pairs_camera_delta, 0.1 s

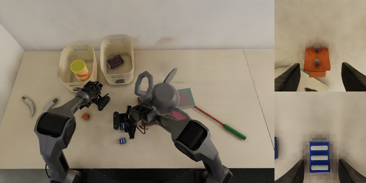R -55 179 912, -30 45 84, -10 -89 44, 43. L -251 38 946, -29 20 94, -60 73 -34, 53. Camera 915, -1 -42 -91

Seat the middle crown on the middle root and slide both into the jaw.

R: position x=-4 y=+2 z=+0 rotation rx=+0.1 ry=-0.5 rz=+0.5 grip=-1 | L: position x=+4 y=+0 z=+1 rotation rx=+0.6 ry=+0.5 rz=+0.0 grip=+1
